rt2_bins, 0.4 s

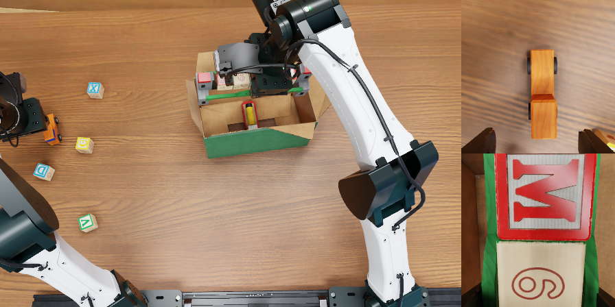R 415 -4 224, 14 30 -94, 98 11 18, 55. L 390 481 96, 31 8 -95, 27 -96 1, 48. Camera 37 37 882, 33 1 -94, -2 -100 -1

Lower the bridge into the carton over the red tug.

0 131 125 97 120 140 128 177 127 123 108 128 128 134 127
